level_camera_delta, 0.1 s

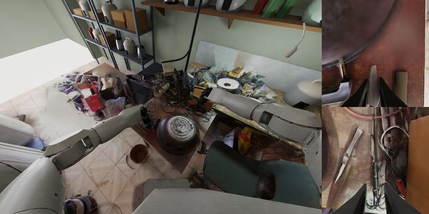R 331 747 542, -11 99 6, 50 0 87, 26. L -90 799 363, 24 94 -24, -66 -2 -75, 18. Base. Head 0 54. Camera 837, 0 80 59, 100 1 0

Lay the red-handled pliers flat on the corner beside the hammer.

R501516494498500500501 L497509501500500500482 B500500500
